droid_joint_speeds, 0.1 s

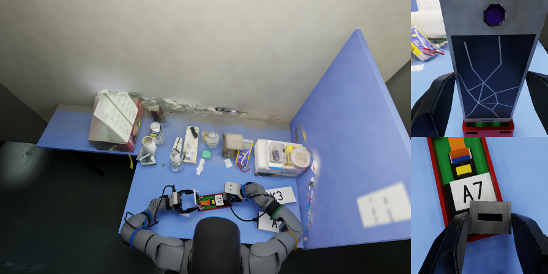R joints -47 -48 52 -4 24 31 49, 259 -58 48, 3 60 -80, 100 -6 0, 37. L joints -30 67 -79 16 -69 -58 -51, 213 88 102, 21 -98 1, -98 -21 -1, 64. Camera 6 42 1026, 50 2 -87, 8 -100 2

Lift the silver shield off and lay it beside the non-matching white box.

[0.12, -0.14, -0.12, 0.00, 0.09, 0.04, -0.10, 0.62, 0.00, 0.00, 0.00, 0.00, 0.00, 0.00, 0.00, 0.37]
